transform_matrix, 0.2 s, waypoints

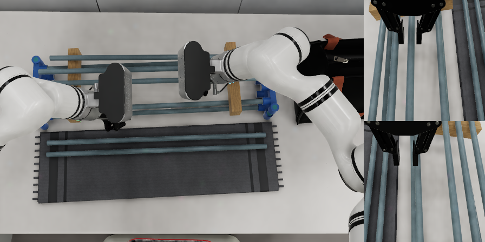R 456 -38 162, 22 38 -90, 97 3 25, 20. L 377 105 156, 18 -34 -92, -98 -2 -18, 21. Camera 145 -4 981, 25 -2 -97, 0 -100 2
right matrix: -0.123 0.969 0.216 0.456 0.923 0.031 0.384 -0.038 0.365 0.246 -0.898 0.162; gripper: 0.020
left matrix: -0.042 -0.983 0.181 0.377 -0.940 -0.023 -0.341 0.105 0.340 -0.184 -0.922 0.156; gripper: 0.021

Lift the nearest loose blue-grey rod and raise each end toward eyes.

right matrix: -0.123 0.969 0.216 0.455 0.922 0.031 0.385 -0.023 0.367 0.246 -0.897 0.162
left matrix: -0.049 -0.973 0.224 0.425 -0.934 -0.035 -0.356 0.130 0.355 -0.227 -0.907 0.163; gripper: 0.020
